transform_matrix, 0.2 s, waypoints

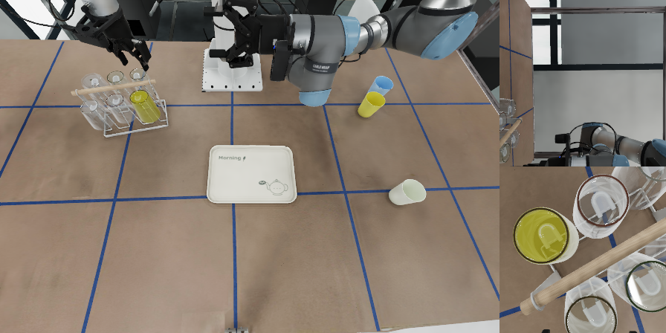R 195 -319 191, 0 1 -100, -36 -93 -1, 74. L 363 -51 411, -1 -100 0, 1 0 100, 88. Camera 807 4 704, -41 7 -91, 6 100 5
right matrix: 0.934 -0.358 0.000 0.195 -0.358 -0.934 0.007 -0.319 -0.003 -0.007 -1.000 0.191; gripper: 0.074
left matrix: 1.000 0.008 -0.006 0.363 -0.006 0.003 -1.000 -0.051 -0.008 1.000 0.003 0.411; gripper: 0.088

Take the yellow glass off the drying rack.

right matrix: 0.937 -0.350 0.000 0.196 -0.350 -0.937 0.004 -0.321 -0.002 -0.004 -1.000 0.183
left matrix: 1.000 0.006 -0.010 0.364 -0.010 -0.012 -1.000 -0.051 -0.006 1.000 -0.012 0.409
